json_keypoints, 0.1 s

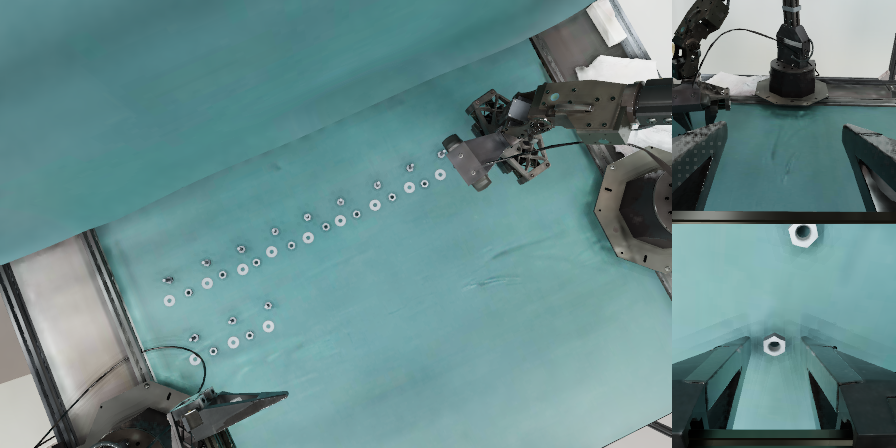R 211 -263 17, 0 -1 -100, 99 16 0, 27. L 8 183 307, 3 -100 3, -100 -3 0, 62. Camera 136 75 760, 10 -5 -99, -42 -91 0
{"right": {"points": [211.4, -262.4, 137.5, 188.1, -266.9, 17.6, 234.2, -259.2, 17.4]}, "left": {"points": [4.8, 303.2, 303.1, -32.8, 182.1, 307.2, 49.5, 184.6, 306.8]}}

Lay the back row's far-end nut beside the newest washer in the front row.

{"right": {"points": [211.7, -263.1, 134.6, 187.9, -267.6, 14.8, 234.2, -260.1, 14.5]}, "left": {"points": [4.8, 303.3, 303.0, -32.8, 182.2, 307.2, 49.5, 184.6, 306.9]}}
